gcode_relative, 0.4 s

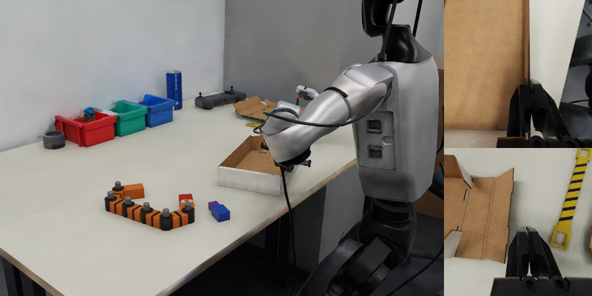R 320 -205 51, 63 27 -73, 37 -93 -2, 2. L 194 65 39, 19 -61 -77, -96 -29 0, 2. Camera -319 966 478, 58 -73 -35, -78 -62 0

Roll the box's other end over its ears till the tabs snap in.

T1 G91 G1 X-1.3 Y2.4 Z-12.5 A0.0 B0.0 C0.0 S2.0
T2 G91 G1 X0.0 Y0.0 Z0.0 A0.0 B0.0 C0.0 S0.0
